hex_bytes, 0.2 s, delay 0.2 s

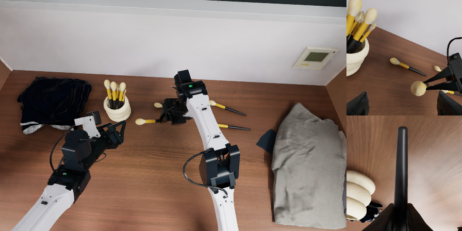R -21 787 403, -53 84 -1, 29 18 -94, 12. L -181 689 331, 38 35 85, 82 -55 -14, 63. Camera 903, 2 88 47, 100 -2 0

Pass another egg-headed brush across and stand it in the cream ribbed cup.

71F85884A8177F081CFFF7EF8408A677B8547764BB
